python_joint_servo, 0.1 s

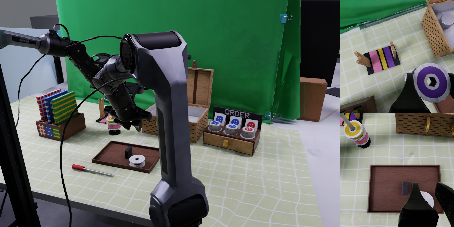R joints 53 98 -65 -36 45 73, 314 -46 119, 54 2 -84, 2 -100 -1, 30. L joints -22 106 -84 1 38 -1, 452 117 163, 54 -21 -82, -37 -93 0, 50. Camera -370 -413 490, 87 31 -39, 34 -94 0
right.servo_j([0.923, 1.719, -1.143, -0.631, 0.781, 1.277])
right.gripper.move(0.030)
left.servo_j([-0.392, 1.845, -1.466, 0.024, 0.664, -0.021])
left.gripper.move(0.050)

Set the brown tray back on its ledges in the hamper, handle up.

right.servo_j([0.994, 1.794, -1.130, -0.711, 0.739, 1.420])
left.servo_j([-0.396, 1.848, -1.466, 0.036, 0.663, -0.035])
left.gripper.move(0.008)
